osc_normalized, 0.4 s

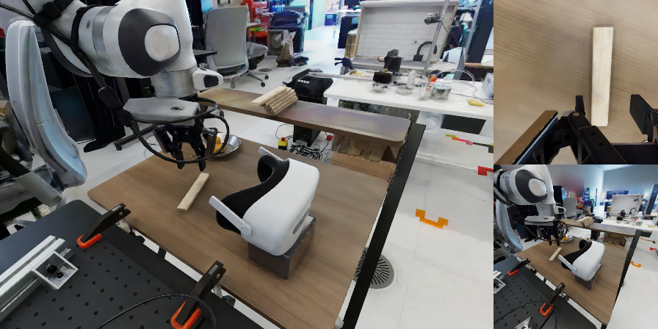R 508 94 81, 0 -1 -100, -39 92 -1, 48. Camera 196 -318 404, 65 52 -55, 60 -80 -4

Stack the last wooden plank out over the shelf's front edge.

[-0.017, 0.005, -0.194, 0.000, 0.000, 0.000, -0.11]
